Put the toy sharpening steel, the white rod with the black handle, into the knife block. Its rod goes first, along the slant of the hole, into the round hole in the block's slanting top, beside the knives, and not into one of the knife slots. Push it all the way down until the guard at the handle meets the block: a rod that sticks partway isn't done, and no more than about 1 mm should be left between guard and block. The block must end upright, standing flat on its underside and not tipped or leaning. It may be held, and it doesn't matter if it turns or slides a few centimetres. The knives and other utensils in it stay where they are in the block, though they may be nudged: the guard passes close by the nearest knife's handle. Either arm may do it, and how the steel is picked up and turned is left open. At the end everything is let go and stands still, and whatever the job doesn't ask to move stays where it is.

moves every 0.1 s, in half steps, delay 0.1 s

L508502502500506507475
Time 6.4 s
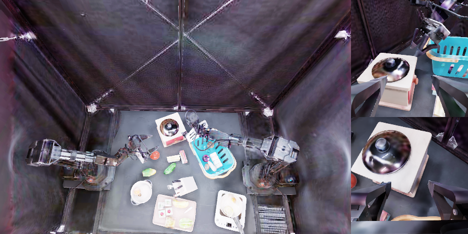C564 R508778367446572543428487432063 L467761343581525553446499584063

L516504506502510513475
L514518503499518524485
L510526501498522530500
L504534492496526534500
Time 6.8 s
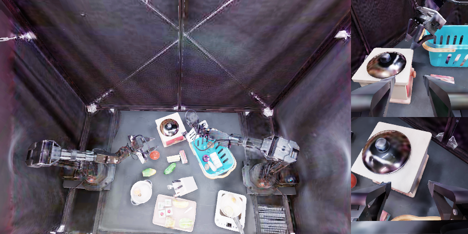C564 R508778367446572543428487432063 L468765342582536545454494588039

L502534489495528532500
L503534491495528529500
L504530492497530528500
L505528497500534526500
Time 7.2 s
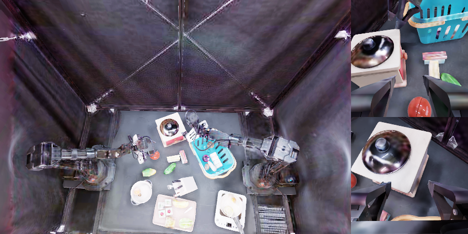C564 R508778367446572543428487432063 L467774339579554529473488596039

L506524501502536525500
L504522507500536522500
L502518511499536520500
L499516517498536518500
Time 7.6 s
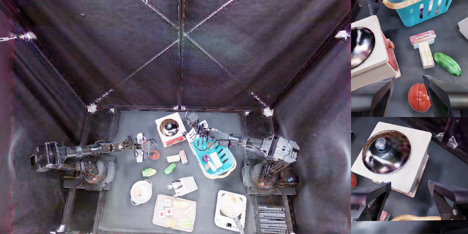C564 R508778367446572543428487432063 L467781338573568511499484599039

L496514519498538516500
L489514527497540514500
L485512532496540512500
L479510538495540511500
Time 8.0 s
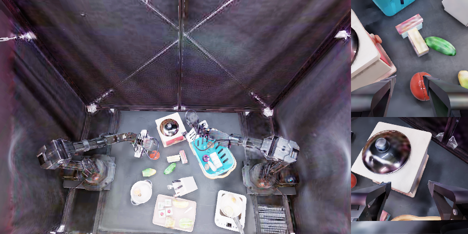C564 R508778367446572543428487432063 L464786341563577491529488595039

L474508541494542506500
L465506545492544503500
L457506548489542502500
L447504550488540501500
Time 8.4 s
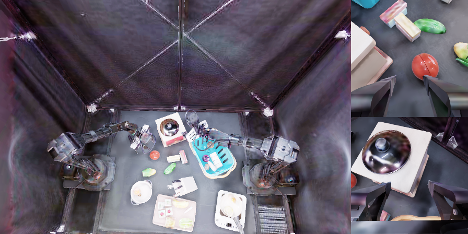C564 R508778367446572543428487432063 L457790347554579470555494584039

L440504551486540497500
L457498540491526497500
L452496536489522495500
L448496537487526492500
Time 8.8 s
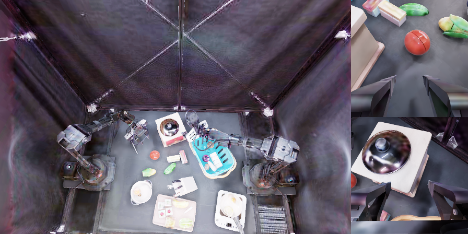C564 R508778367446572543428487432063 L448793353546576454571500571039

L444496539487524492500
L437498539486520490500
L433498537485520488500
L435498536485520488500
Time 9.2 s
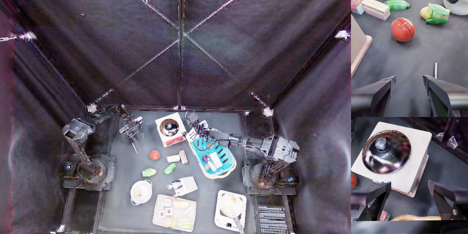C564 R508778367446572543428487432063 L439795358541570442580503560039

L456492527491512489500
L463494520492508491500
L468498516493508490500
L466500518493506490500
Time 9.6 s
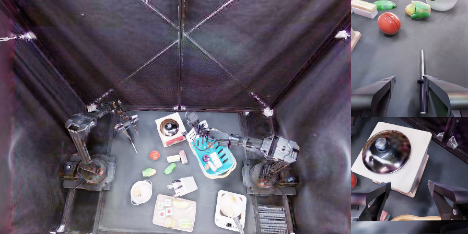C564 R508778367446572543428487432063 L430796361539564433585503553039

L471498517494506492500
L477496513494504492500
L482496512496504493500
L484494513498502494500
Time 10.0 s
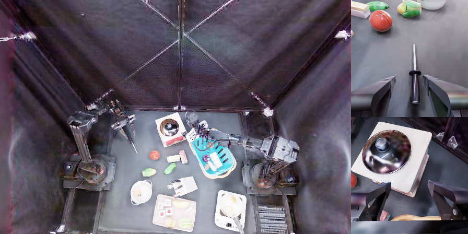C564 R508778367446572543428487432063 L425798362538559428587503549039

L486494512498502494500
L485492510498502494500
L486492512498502494500
L491490511
